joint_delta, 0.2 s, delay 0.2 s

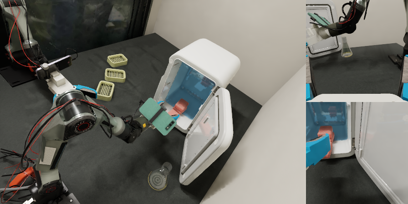R joints -15 103 -44 -23 -45 152, 544 -266 145, 92 26 -30, 28 -96 0, 85. L joints 1 94 -32 2 -56 142, 166 -133 160, 31 -95 -2, -95 -30 -11, 157. Camera 14 -653 786, 52 50 -69, 83 -50 27

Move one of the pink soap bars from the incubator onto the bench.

R514542431513527500499
